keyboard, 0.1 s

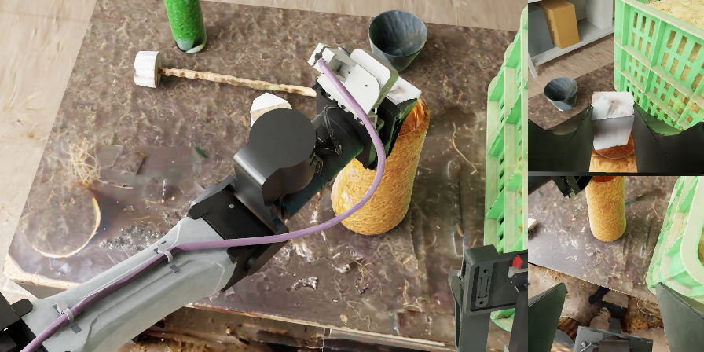R 189 500 152, -13 50 85, 99 0 16, 87. L 129 572 375, 72 -5 69, 69 -3 -72, 32. Camera 868, -3 90 44, 100 3 0

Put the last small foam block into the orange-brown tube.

L> f1 s1 x32
